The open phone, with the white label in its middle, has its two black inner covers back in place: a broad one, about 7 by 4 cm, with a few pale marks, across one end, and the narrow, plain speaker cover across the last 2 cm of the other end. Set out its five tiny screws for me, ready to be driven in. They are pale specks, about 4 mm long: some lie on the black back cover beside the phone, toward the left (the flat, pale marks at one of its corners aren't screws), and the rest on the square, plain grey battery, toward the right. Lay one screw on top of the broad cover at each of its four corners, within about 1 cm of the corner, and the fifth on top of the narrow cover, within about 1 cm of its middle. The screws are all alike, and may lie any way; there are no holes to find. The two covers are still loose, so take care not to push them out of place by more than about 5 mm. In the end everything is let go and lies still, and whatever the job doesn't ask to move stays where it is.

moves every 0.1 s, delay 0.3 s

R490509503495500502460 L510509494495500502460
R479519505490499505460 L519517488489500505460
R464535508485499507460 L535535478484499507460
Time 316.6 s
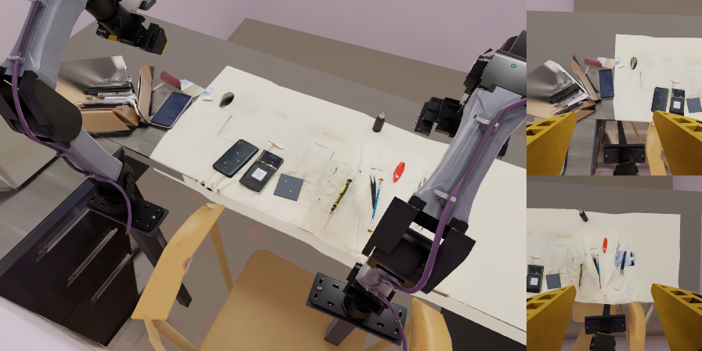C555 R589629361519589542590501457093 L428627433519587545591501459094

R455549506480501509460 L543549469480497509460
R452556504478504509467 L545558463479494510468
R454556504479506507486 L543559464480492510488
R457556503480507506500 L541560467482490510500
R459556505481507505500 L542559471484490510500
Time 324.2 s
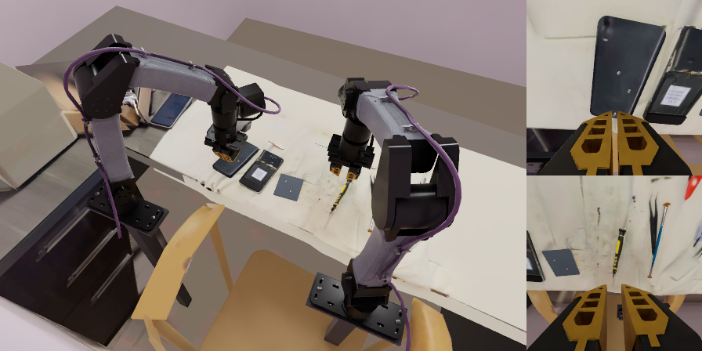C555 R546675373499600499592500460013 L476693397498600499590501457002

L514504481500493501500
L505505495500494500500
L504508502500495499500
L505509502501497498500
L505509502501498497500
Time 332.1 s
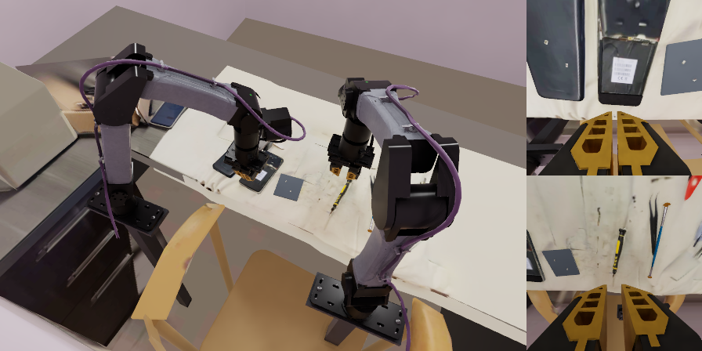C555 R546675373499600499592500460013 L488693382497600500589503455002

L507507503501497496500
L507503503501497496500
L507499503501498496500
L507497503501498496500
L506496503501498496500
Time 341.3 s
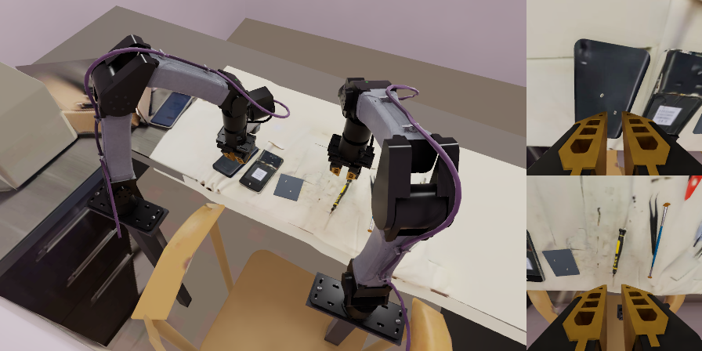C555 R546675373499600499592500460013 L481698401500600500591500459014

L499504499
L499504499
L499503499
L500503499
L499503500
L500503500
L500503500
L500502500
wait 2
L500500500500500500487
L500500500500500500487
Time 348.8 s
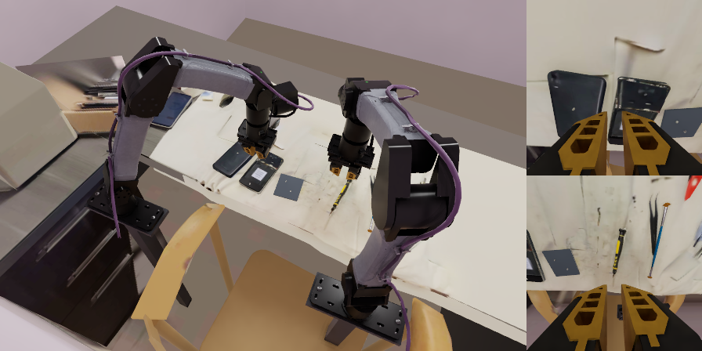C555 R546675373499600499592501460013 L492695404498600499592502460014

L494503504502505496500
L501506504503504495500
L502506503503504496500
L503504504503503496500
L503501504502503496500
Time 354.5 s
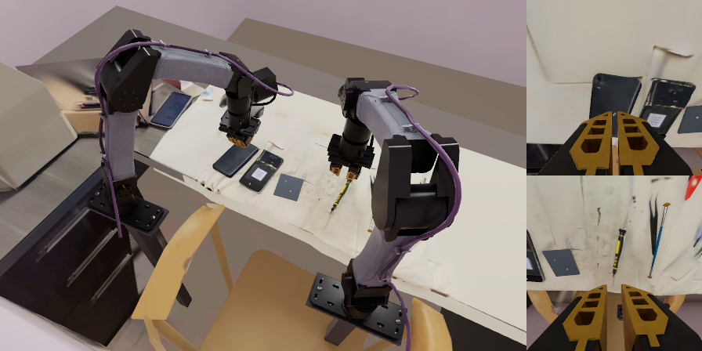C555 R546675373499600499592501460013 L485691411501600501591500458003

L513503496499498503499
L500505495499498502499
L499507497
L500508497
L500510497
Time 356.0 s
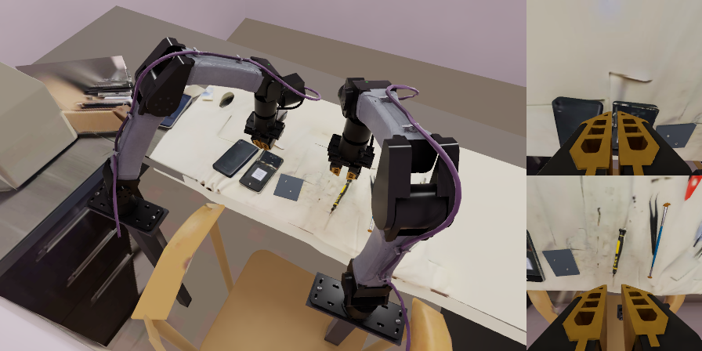C555 R546675373499600499592501460013 L500696411498600500591501458003

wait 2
L499501500
L499504500
L499505500
L500504501
L501502502
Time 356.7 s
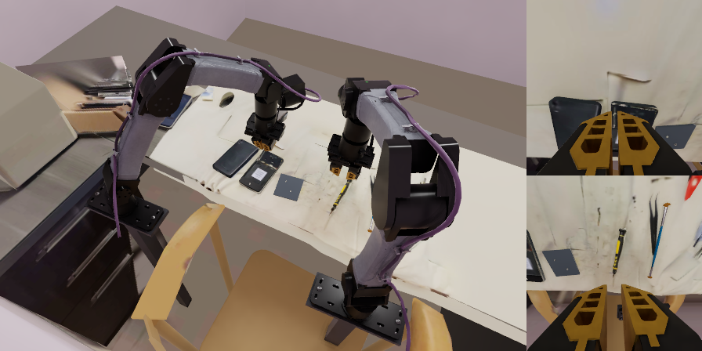C555 R546675373499600499592501460013 L500697411499600500591501458003

L501500502
L501500501
hold
hold
hold
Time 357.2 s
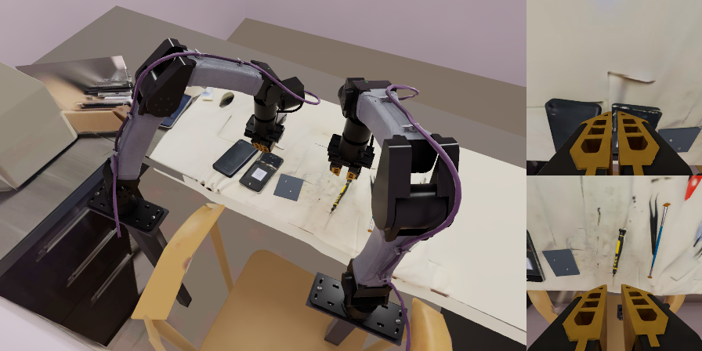C555 R546675373499600499592501460013 L500698410499600500591501458003

hold
L500500501500500500514
L500500501500500500512
L500500501500500500509
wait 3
L500492500
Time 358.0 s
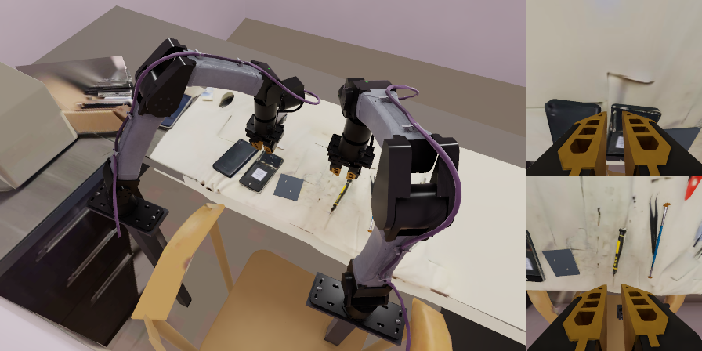C555 R546675373499600499592501460013 L500698411499600500591501458015

L500484500
R490503502 L491466505
R479506503 L481447511
R464511505 L465443518
R456517508 L450442526
R453522510500503500500 L439451529
R453524511500505500500 L433465526499503501500
R455526512501506500500 L431477523498504503500
R456528513502506501500 L433481522498506503500
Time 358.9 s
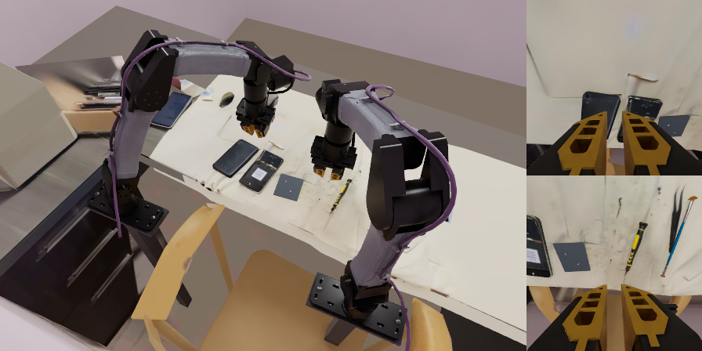C555 R535677373499600498593500464013 L492686418501600501592500461015

R465530513503506501500 L435481523499506502500
R473531512503505501500 L436480523499507501500
R485529510502505501500 L446481517500507501500
R493529505501504500500 L456483511499507501500
R497526501 L470486502499507501500
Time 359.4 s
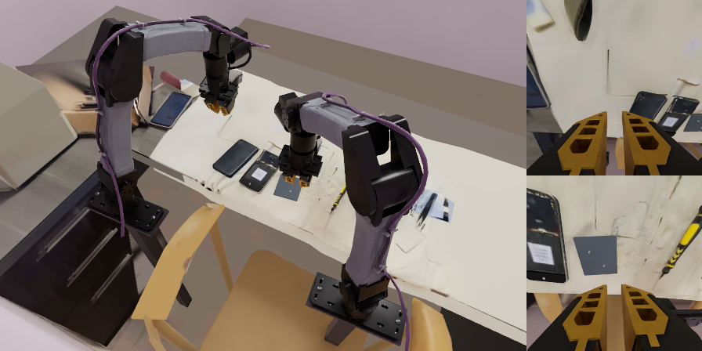C555 R519688376500600498593499463013 L467681432499600500593501464015

R498522500 L479487498499506501500
R498516500 L487487494500505501500
R499512499 L490487493500504500500
R500510497 L492487492500503500500
R500509496 L492487492
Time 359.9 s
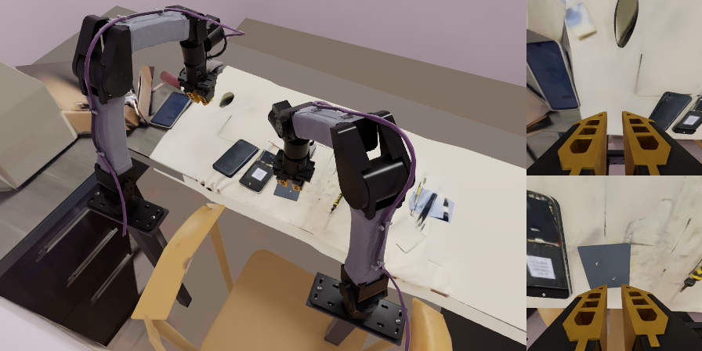C555 R516695378499600500592501461013 L454679439499600500592501461015

R500509496 L492487493
R500509496 L492488493
R501508496 L493489494
R501505497 L495494495
R500502499 L497499497
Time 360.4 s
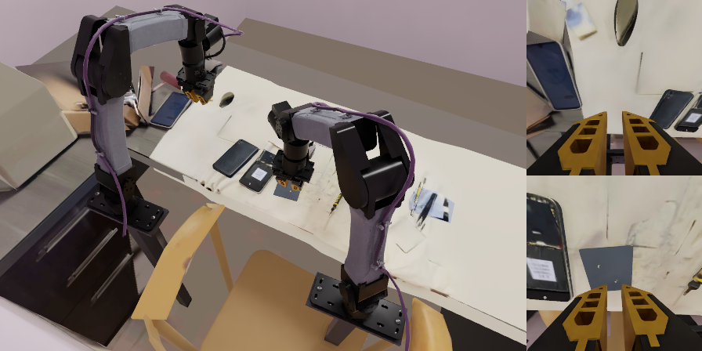C555 R516696378499600501592502460013 L453678439499600500591501459015

L499502498
hold
hold
hold
hold
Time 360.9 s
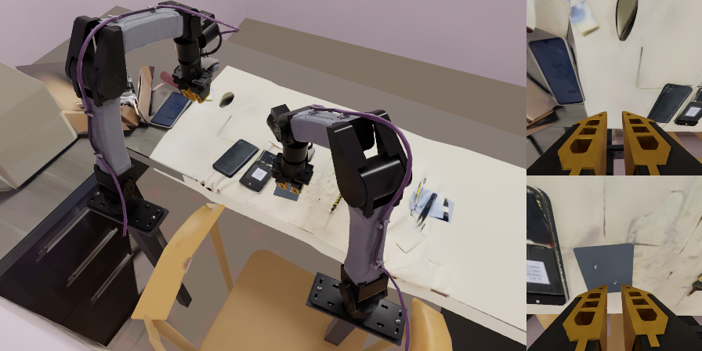C555 R516697377499600499592500460013 L452675437499600500591501458015

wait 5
R501503500
R502505500
R501507500
R502508500
R501505500
R501503501
hold
hold
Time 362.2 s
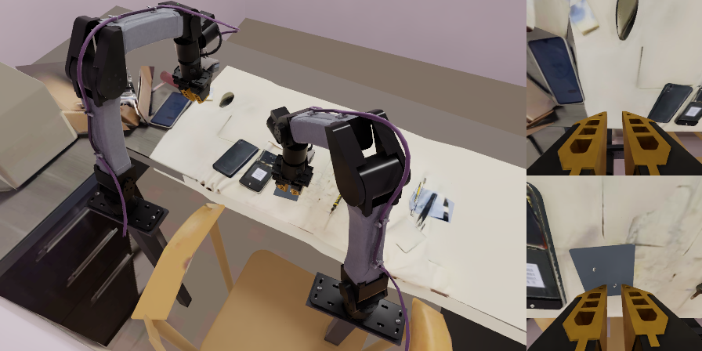C555 R516699377499600499592500460013 L452675437499600500591501458015

hold
hold
R501501500500500500487
R501501500500500500487
hold
hold
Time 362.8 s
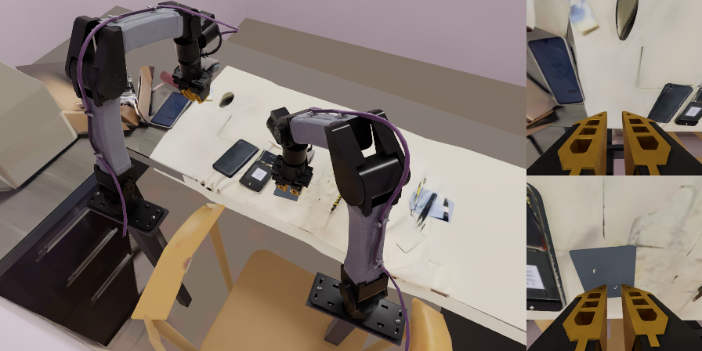C555 R516699378499600499592500460008 L452675437499600500591501458015

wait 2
R501493499
R501484499
R500471501
R499457503
R489456522
R482462538
R478478546
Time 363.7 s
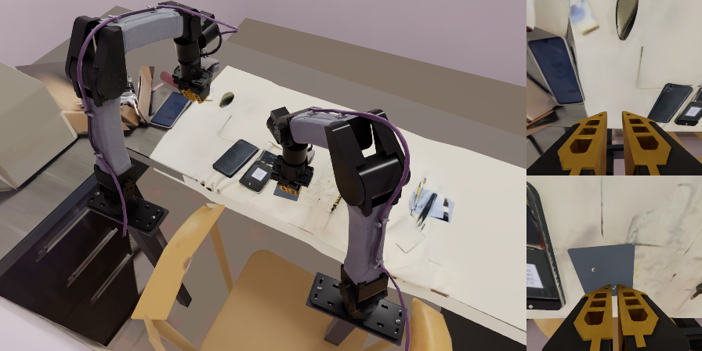C555 R516698377500600498592499460002 L452676437499600500591501458015

R479496543497500499498
R487504524495500498498
R492502511496500499498
R497502500497500499498
R498504499
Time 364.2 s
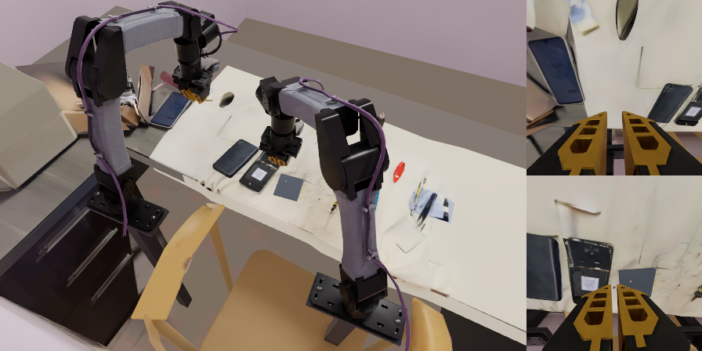C555 R508691395498600502591503460002 L452676437499600500591501458015

R498506500
R497507500
R497505501
R497503501
R497501502
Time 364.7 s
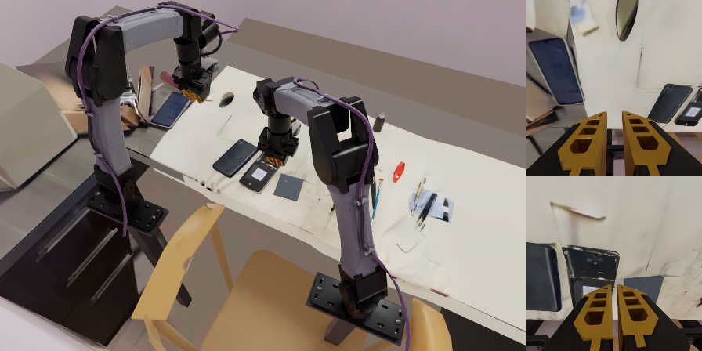C555 R507694396499600499592500460002 L452676437499600500591501458015

R497500501
R497499501
R497500501
R497499501
R497499501
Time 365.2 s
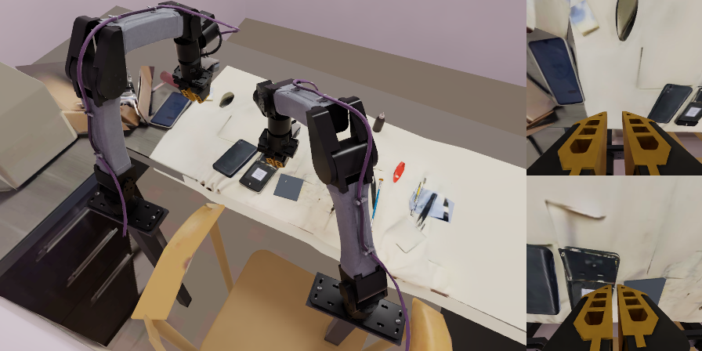C555 R507695397500600499592500460002 L452676437499600500591501458015

R497499501
R498498501
R498498501
R499498501
R499498501
R499500502
R499502502
R499504502
R499505502
R499505501
R500504500
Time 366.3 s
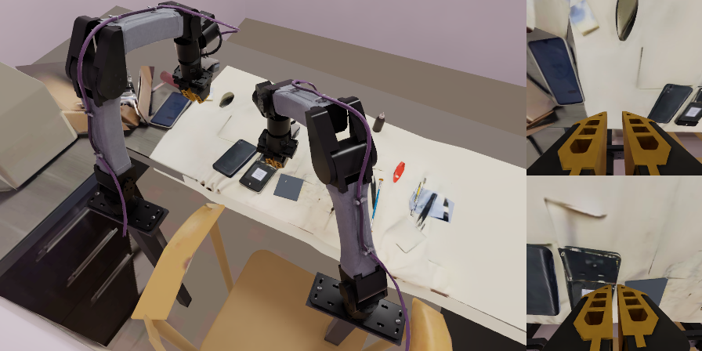C555 R507696397500600499591500460002 L452676437499600500591501458014

R500503499
R500502499
R500502498
R501502498
R501502498
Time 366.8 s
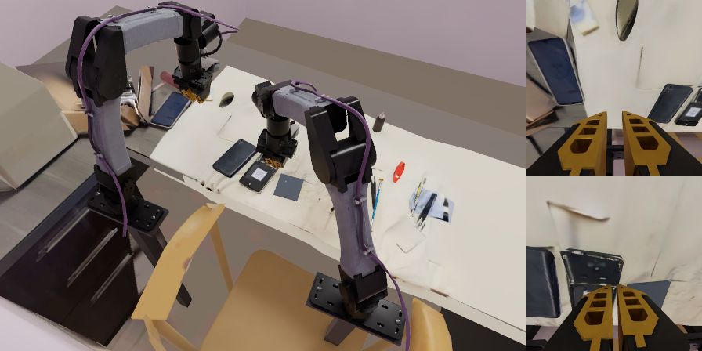C555 R507696397499600499591500460002 L452676437499600500591501458014

R501502498
R501502498
R501502498
R500501498
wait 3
R500500500500499500514
R500500500500500500511
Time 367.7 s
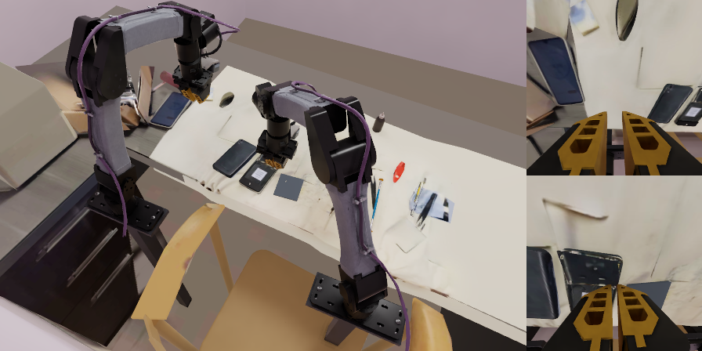C555 R507697397499600499591500460002 L452676437499600500591501458014

R500500500500500500508
hold
hold
hold
R500492500
R500484500
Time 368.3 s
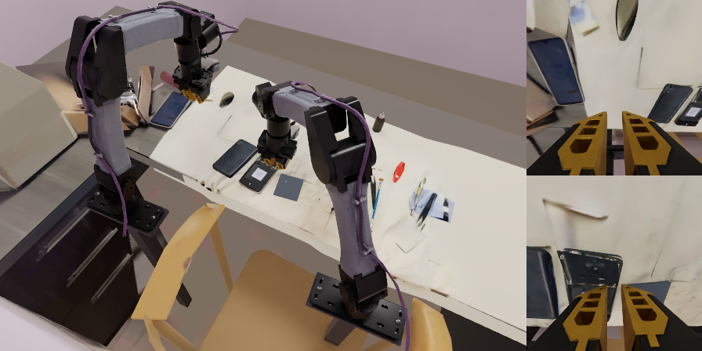C555 R507697397499600499591500460013 L452676437499600500591501458014

R501478499
R501473498
R513475479
R525477460
R524484462
R514487484506499503500
R502496507508499504500
R501505509507499503500
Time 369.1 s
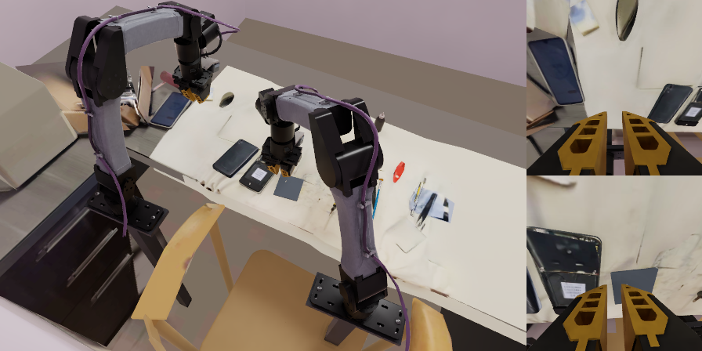C555 R511696387502600493591495460013 L452676437499600500591501458014

R501504509506500503500
R501503509505500502500
R501498509504500502500
R501496508503500502500
R502496506
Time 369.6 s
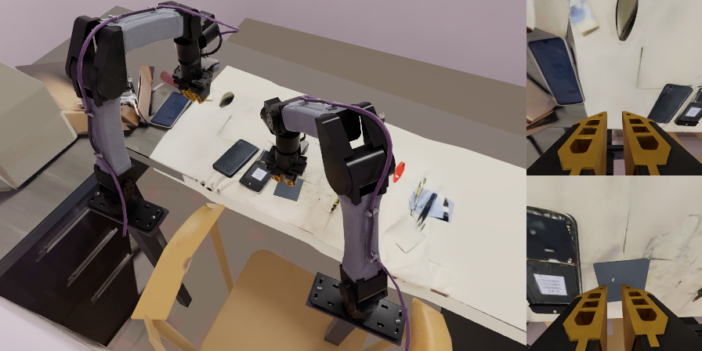C555 R513698384501600496592498460013 L452676437499600500591501458014

R503496505
R503495504
R503495504
R503496504
R502496504
R500496503
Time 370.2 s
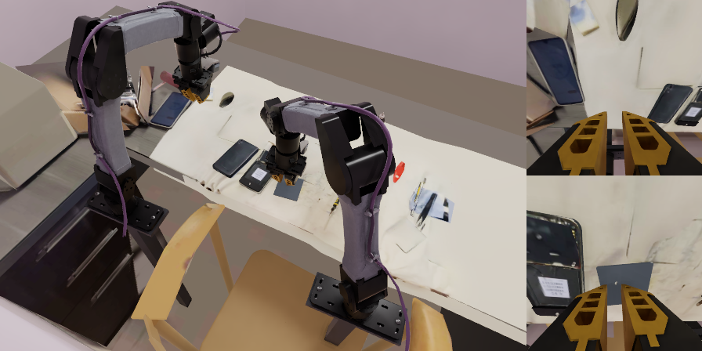C555 R512699385500600498592499460013 L452676437499600500591501458014

R499496502
R498496502
R499496502
R499496502
R499496502
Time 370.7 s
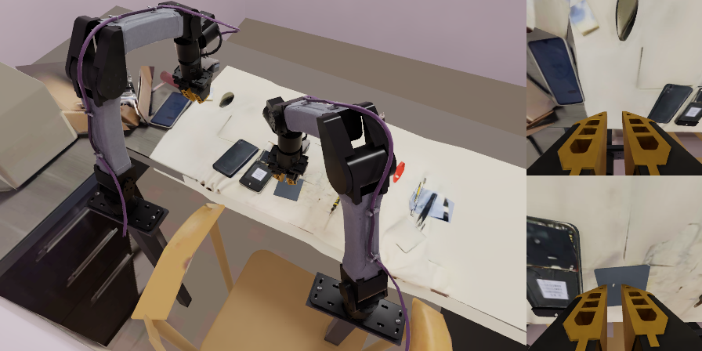C555 R513699385500600498592499460013 L452676437499600500591501458014

R499496502
R499496502
R499496502
R499496502
R499497502
R499499502
R499502503
R500503503
R500504502
R500504501
R501504500
R501504499
R501504499
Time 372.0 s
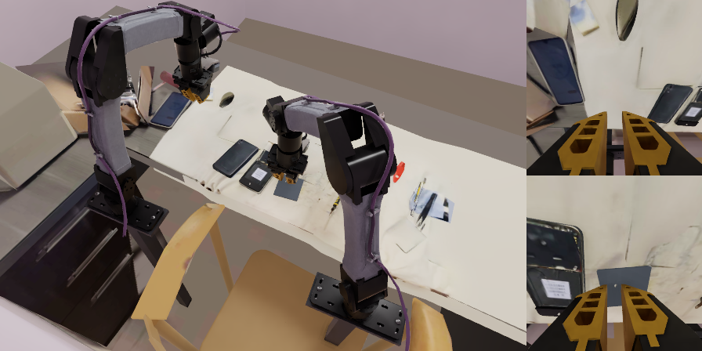C555 R513698386499600499592501460013 L452676437499600500591501458014

R501504499
R501504498
R501503498
R501503498
R501503498
R501503498
R501503498
R501503498
R501503498
R501504498
R501504498
R501504498
R501504498
R501504498
R501503498
R501503499
R500502500
hold
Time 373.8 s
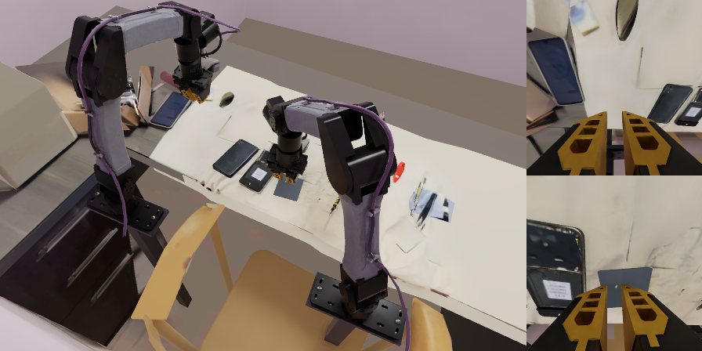C555 R513699386499600499592501460013 L452676437499600500591501458014

hold
hold
hold
R500500500501500500487
R500499500501500500487
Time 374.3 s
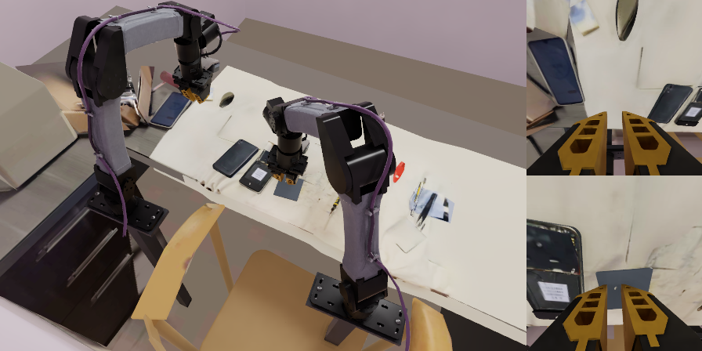C555 R513699386499600498592500460013 L452676437499600500591501458014

hold
hold
hold
hold
R501492499
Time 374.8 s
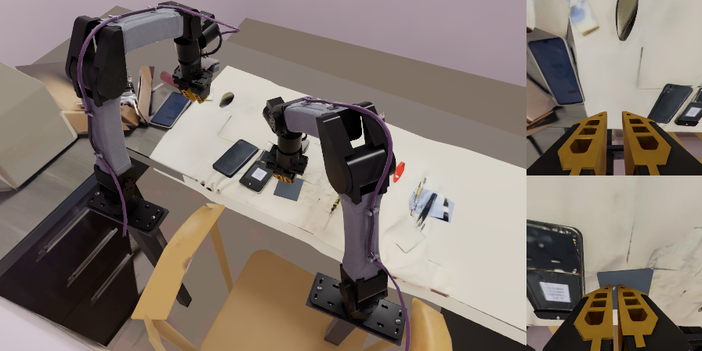C555 R513699386499600499592501460002 L452676437499600500591501458014

R501484499
R500470502
R500456504
R497454521
R494460536
R495477544
R497498542496499498499
R501511523493499497499
R502510509494499497499
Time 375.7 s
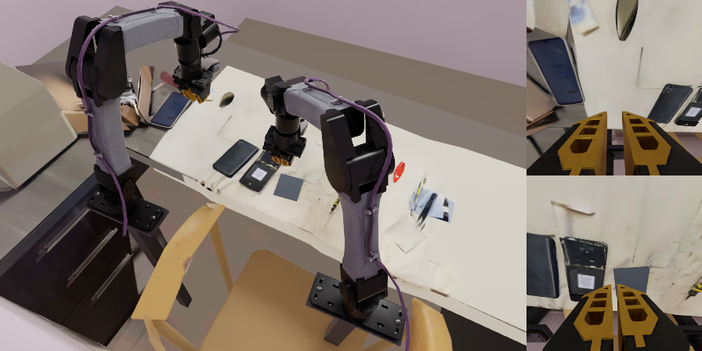C555 R510687396497600504591505460002 L452676437499600500591501458014

R503508498495499498499
R502508499
R501509501
R501512501
R501510501
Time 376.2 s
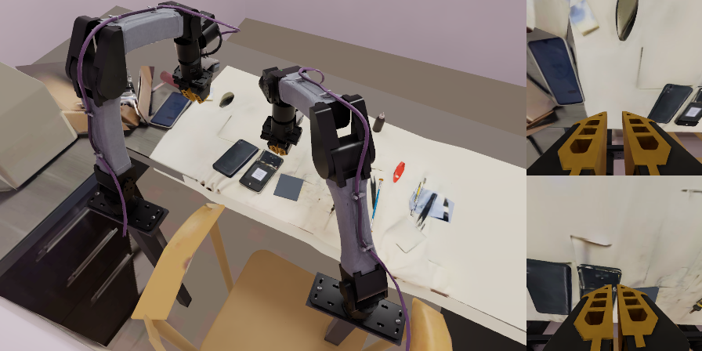C555 R510692404498600500592502460002 L452676437499600500591501458014

R501508501
R501505502
R500504502
R501504502
R501504501
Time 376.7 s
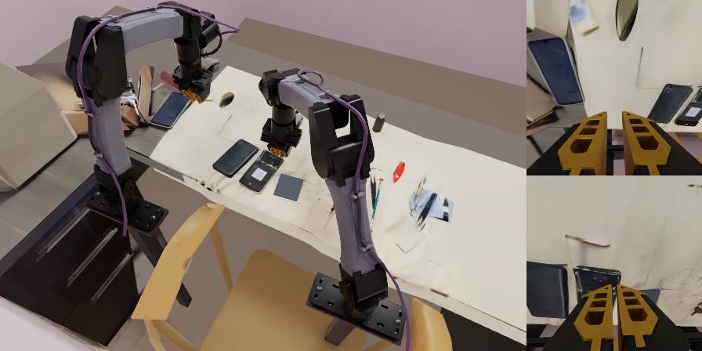C555 R510694404499600499592501460002 L452676437499600500591501458014

R501504501
R500502502
hold
R500499502
R499498502
R499497502
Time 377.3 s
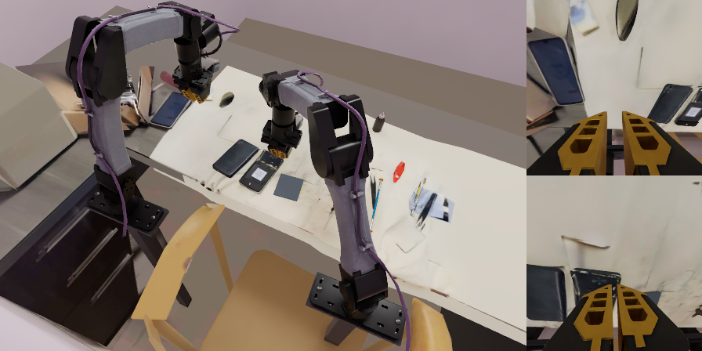C555 R510695404499600498592500460002 L452676437499600500591501458014

R499497502
R499497502
R499497502
R499497502
R500498501
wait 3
R500502500
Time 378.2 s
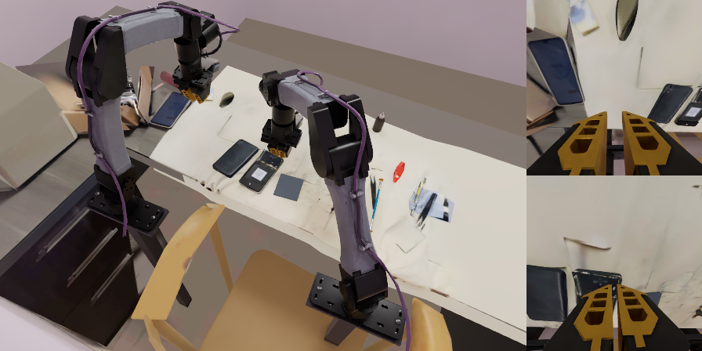C555 R510695405499600499592501460002 L452676437499600500591501458014

R500504500
R500506500
R500508500
R500508500
R501508499
R501508498
R501508497
R501508497
R502508497
R502507496
